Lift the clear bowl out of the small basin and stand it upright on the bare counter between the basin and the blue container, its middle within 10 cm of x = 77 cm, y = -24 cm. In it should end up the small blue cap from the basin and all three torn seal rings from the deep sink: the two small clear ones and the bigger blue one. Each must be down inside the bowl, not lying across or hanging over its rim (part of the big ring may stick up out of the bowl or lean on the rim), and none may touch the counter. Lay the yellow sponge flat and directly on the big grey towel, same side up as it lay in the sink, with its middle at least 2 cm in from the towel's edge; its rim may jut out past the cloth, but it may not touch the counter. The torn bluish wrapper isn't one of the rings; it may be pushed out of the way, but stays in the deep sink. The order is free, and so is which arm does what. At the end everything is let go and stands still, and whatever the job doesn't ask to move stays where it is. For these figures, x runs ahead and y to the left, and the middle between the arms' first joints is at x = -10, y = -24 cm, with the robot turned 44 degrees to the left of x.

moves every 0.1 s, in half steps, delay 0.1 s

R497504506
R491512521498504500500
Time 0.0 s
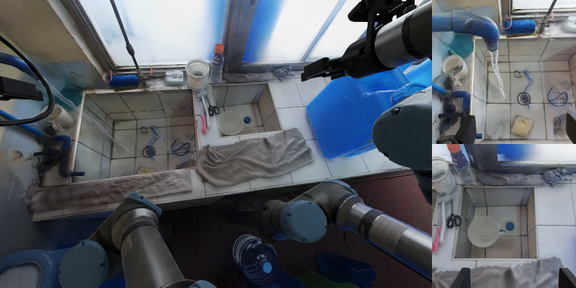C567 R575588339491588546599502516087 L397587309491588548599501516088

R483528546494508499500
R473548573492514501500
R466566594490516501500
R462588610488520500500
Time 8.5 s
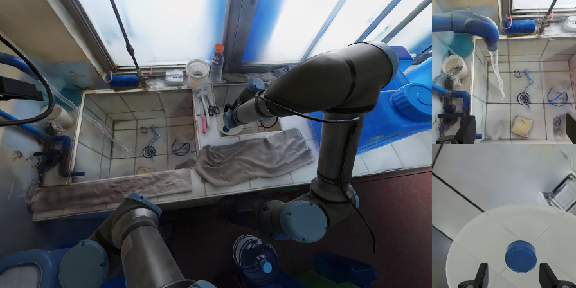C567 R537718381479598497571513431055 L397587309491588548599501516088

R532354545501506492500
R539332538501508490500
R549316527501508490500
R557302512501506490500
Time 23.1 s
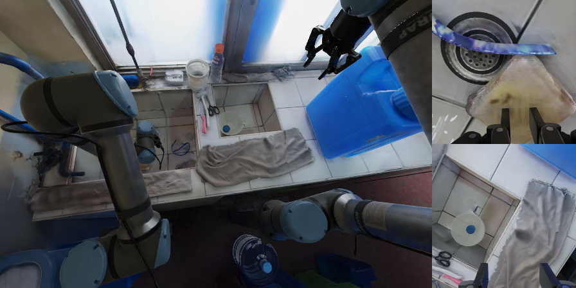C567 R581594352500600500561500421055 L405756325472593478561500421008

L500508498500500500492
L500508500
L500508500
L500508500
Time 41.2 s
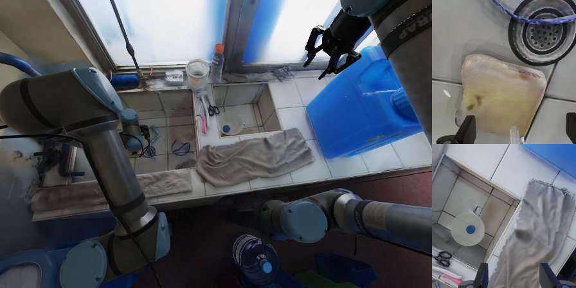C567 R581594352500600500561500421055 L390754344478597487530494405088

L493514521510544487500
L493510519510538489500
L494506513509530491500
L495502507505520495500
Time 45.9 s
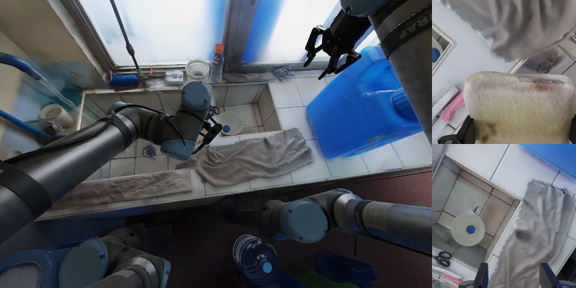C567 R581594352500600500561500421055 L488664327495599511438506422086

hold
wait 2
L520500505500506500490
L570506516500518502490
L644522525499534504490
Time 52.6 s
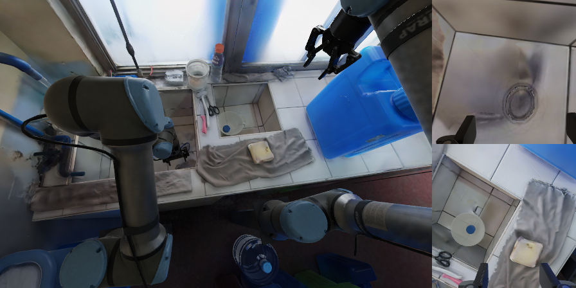C567 R581594352500600500561500421055 L461754317512592462404500470088

L501510494
hold
hold
hold
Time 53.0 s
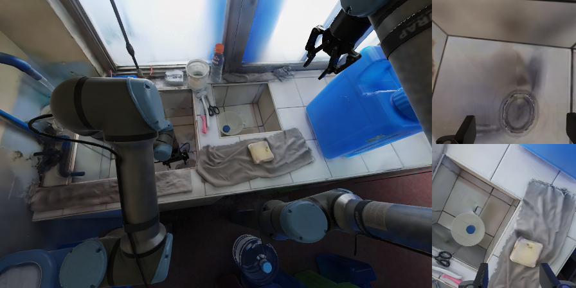C567 R581594352500600500561500421055 L461755316512591461404500471088

L499518492
L503548482
L503560478
L502540486
L500512498
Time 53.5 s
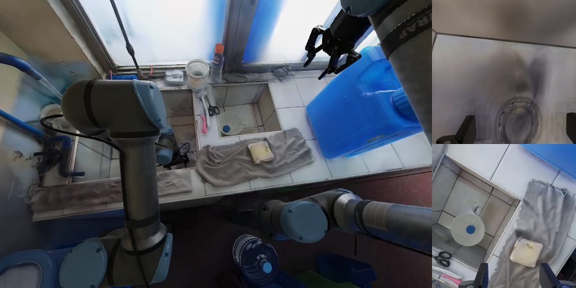C567 R581594352500600500561500421055 L461763313512591461404500471088

hold
hold
hold
L500500502500500500460
L500500500500500500460
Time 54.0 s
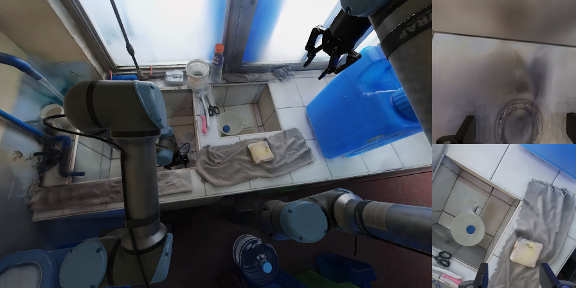C567 R581594352500600500561500421055 L461763313512591461404500471088

L500500500500500500460
L500500498500500500460
L500500498500500500460
L500500498500500500460
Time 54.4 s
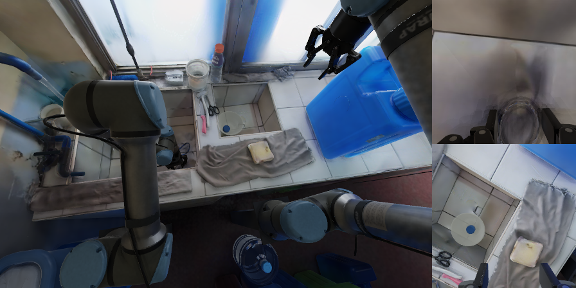C567 R581594352500600500561500421055 L461763313512591461404500471041

L500500498500500500460
L500500498500500500460
L500500500500500500460
hold
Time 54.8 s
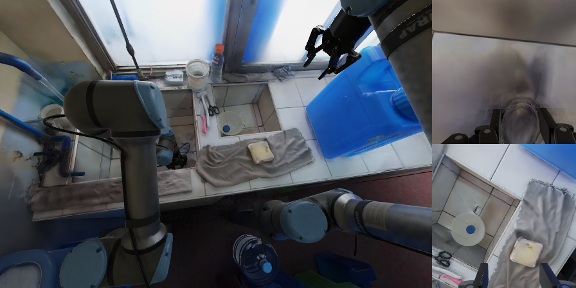C567 R581594352500600500561500421055 L461763313512591461404500471041

hold
L502486516500498502490
L508446558503488505490
L516382611509476509490
L525316651514466512490
L535260663516460514490
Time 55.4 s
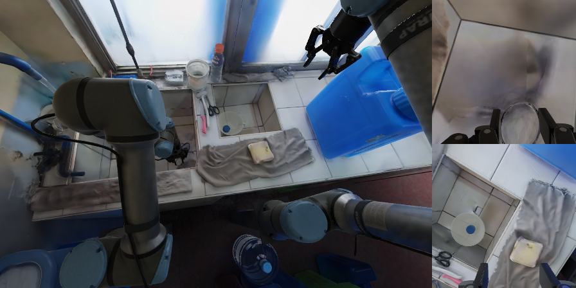C567 R581594352500600500561500421055 L463746329512593466409497459041

L542220647516454512490
L530310587511470508490
L530308561512472504490
L533304541510472503490
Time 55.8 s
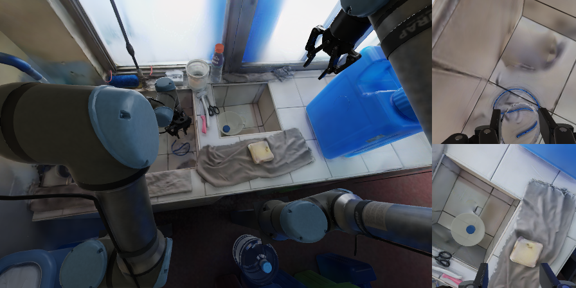C567 R581594352500600500561500421055 L469708347513596476420495440041

L536260542512466504490
L524344516508478503490
L511428506504490501490
L504482503
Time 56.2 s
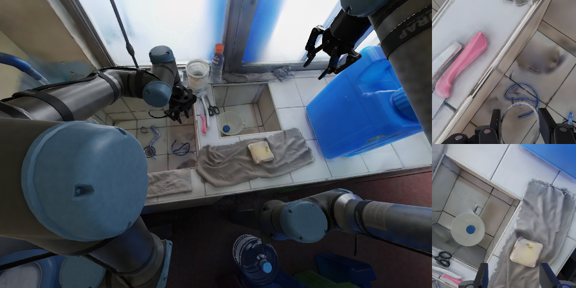C567 R581594352500600500561500421055 L474676353514598483431498428041

hold
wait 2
L521498511502500502490
L580496534503502505490
L664496556507504509490
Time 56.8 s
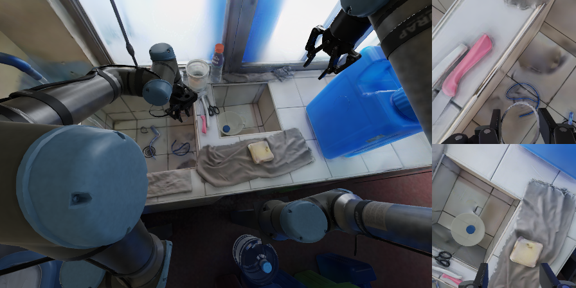C567 R581594352500600500561500421055 L478675355513598484431498428041

L734498558508504511490
L763500540511504510490
L745502513511502508490
L674504497507502505490
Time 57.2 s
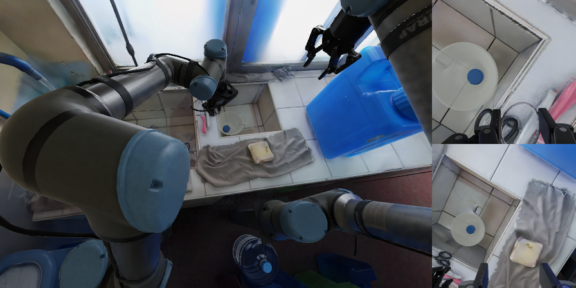C567 R581594352500600500561500421055 L522674363507599491429499430041

L584504494
L520502499
hold
hold
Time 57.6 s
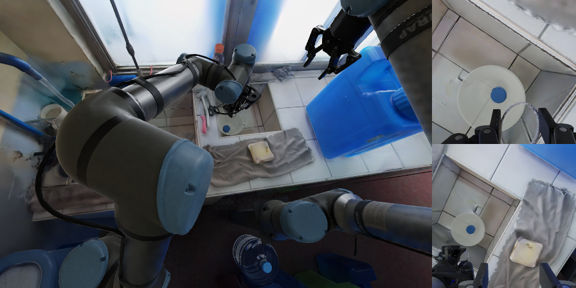C567 R581594352500600500561500421055 L533675362506599492429498430041

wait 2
L507524507500498498490
L522582527499490494490
L542660548497480490490
L551720556494474487490
L548740545494474487490
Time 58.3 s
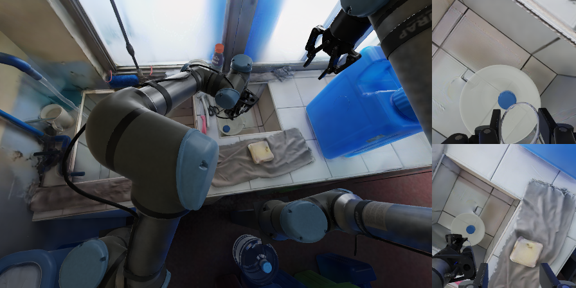C567 R581594352500600500561500421055 L539699369512599491436501423041

L536718527493476489490
L523652511495482493490
L510572503498492498490
L502516500
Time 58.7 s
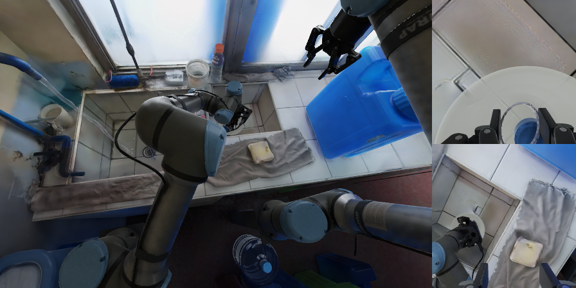C567 R581594352500600500561500421055 L543729373518598490446501416041

hold
hold
hold
hold
L502486500500500498520
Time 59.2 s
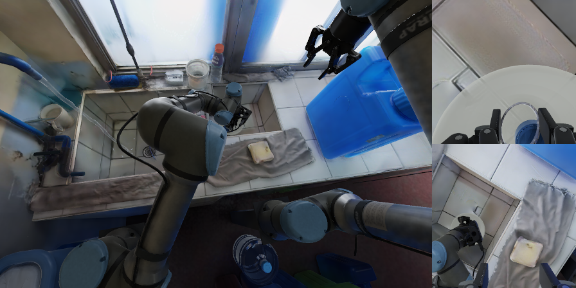C567 R581594352500600500561500421055 L543729373517598490445501416041

L502474500500500498520
L502478500500500500520
L498490500500500500514
hold
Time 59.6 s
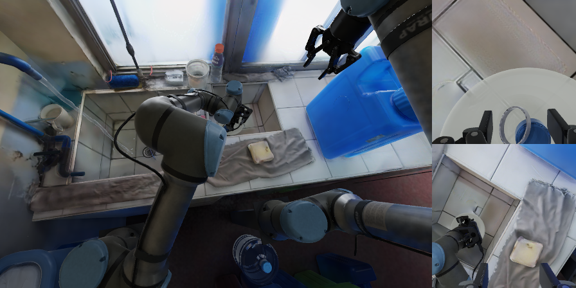C567 R581594352500600500561500421055 L543726373518598490445502416061

hold
hold
hold
L495470503502500502500
L481398503509500509500
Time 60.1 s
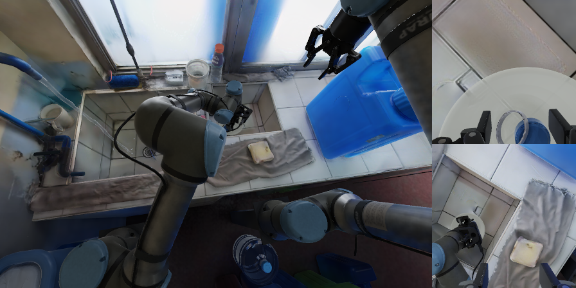C567 R581594352500600500561500421055 L543725373518598490445502416060

L460312498518502517500
L444260484523502522500
L441270473523502520500
L455336473516502514500
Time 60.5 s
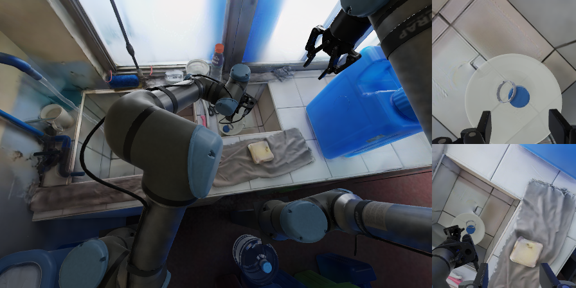C567 R581594352500600500561500421055 L534687371507600503444506417060

L478424485509502507500
L495482495
hold
hold
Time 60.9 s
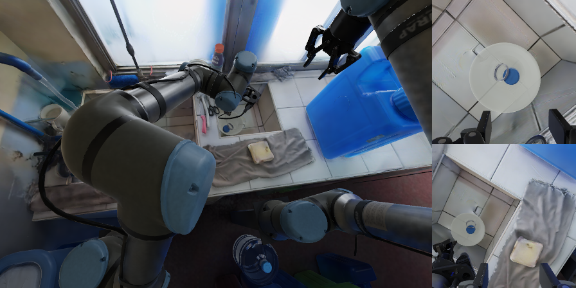C567 R581594352500600500561500421055 L532678370504600507443508418060

hold
L474500498
L404500496495500503500
L318498486493502505500
L260500468491502507500
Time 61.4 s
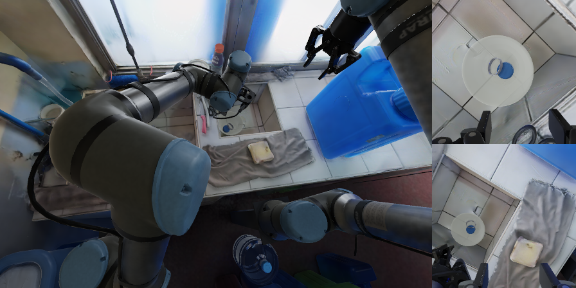C567 R581594352500600500561500421055 L517678369502600504443505418060

L254502443491504505500
L289506433492504503500
L360504446494502501500
L437504473
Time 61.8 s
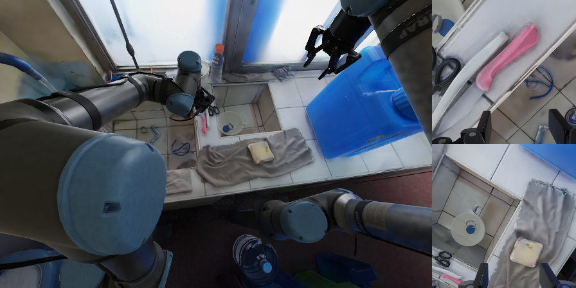C567 R581594352500600500561500421055 L478679358500600499441499420060

L485500494
hold
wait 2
L484516514
L442558550500494502500
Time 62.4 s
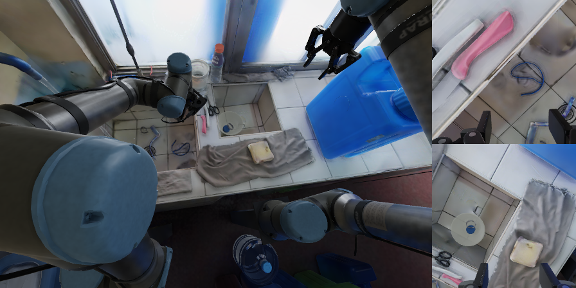C567 R581594352500600500561500421055 L476679358499600499441499419060

L381618596502486502500
L317678621504476503500
L365630582502484500500
L339654568502482502500
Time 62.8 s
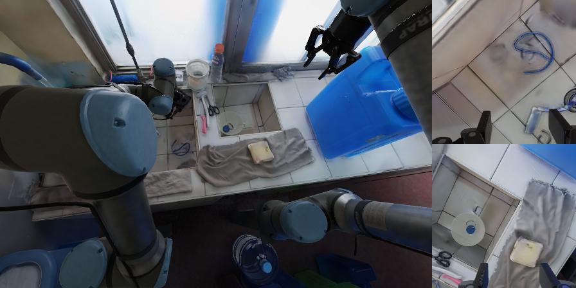C567 R581594352500600500561500421055 L450704375498600500450499413060

L304686555502480502500
L324666544502480502500
L334660517502482502500
L337662497501482504500
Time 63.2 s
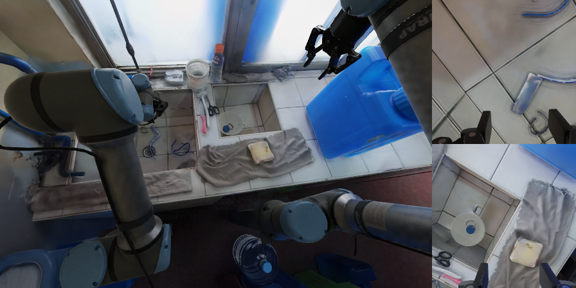C567 R581594352500600500561500421055 L423730383497600501459500409060

L355644493502484502500
L396608481502488502500
L434570484502494500500
L445558486
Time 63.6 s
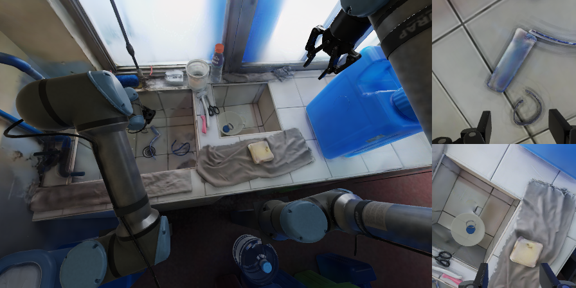C567 R581594352500600500561500421055 L398755380495600502468500405060

L488514496
hold
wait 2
L500518500
L500548502500502500500
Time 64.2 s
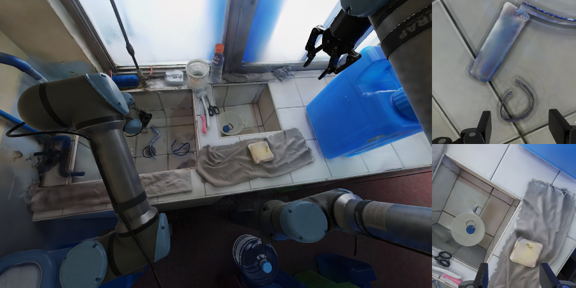C567 R581594352500600500561500421055 L397757380495600502468500405060

L500562502500504500500
L500540502
L500514500
hold
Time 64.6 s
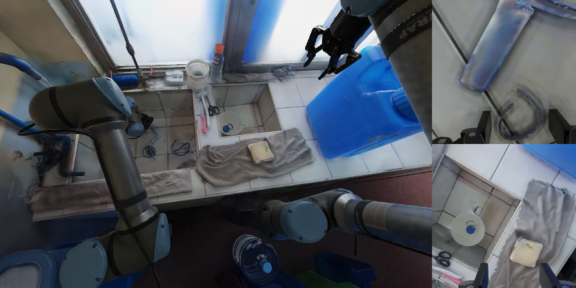C567 R581594352500600500561500421055 L397764380495600502466500406060

hold
hold
L500500502500500500460
L500500500500500500460
L500500500500500500460
